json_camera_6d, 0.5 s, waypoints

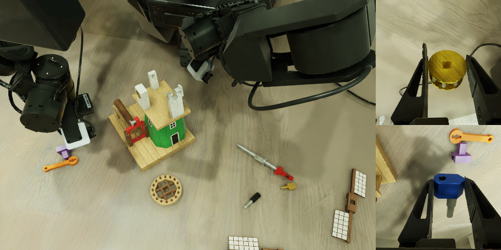R -268 6 612, -19 53 82, -87 29 -39, 33. L 114 -120 634, 19 44 88, -50 -73 47, 38. Camera 642, 0 -58 -82
{"right": {"position": [-0.268, 0.006, 0.612], "rotation": [0.451, 0.792, -0.411, -0.872, 0.294, -0.391], "gripper": 0.033}, "left": {"position": [0.114, -0.120, 0.634], "rotation": [-0.844, 0.530, -0.081, -0.501, -0.726, 0.471], "gripper": 0.038}}

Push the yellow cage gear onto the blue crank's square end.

{"right": {"position": [-0.243, -0.003, 0.600], "rotation": [0.115, 0.871, -0.478, -0.973, 0.003, -0.229], "gripper": 0.000}, "left": {"position": [0.113, -0.132, 0.641], "rotation": [-0.796, 0.597, -0.100, -0.564, -0.672, 0.479], "gripper": 0.000}}
